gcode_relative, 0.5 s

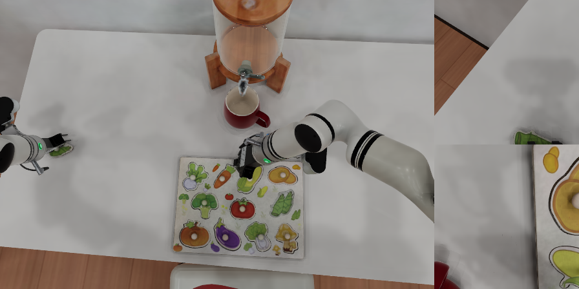R 351 10 16, 5 39 -92, -99 13 0, 0. L 397 472 20, 30 17 -94, 50 -87 0, 21. Camera 156 18 836, 28 5 -96, 0 -100 -5

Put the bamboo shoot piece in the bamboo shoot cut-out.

T2 G91 G1 X0.6 Y1.0 Z-1.5 A0.1 B-0.3 C0.3 S0.0
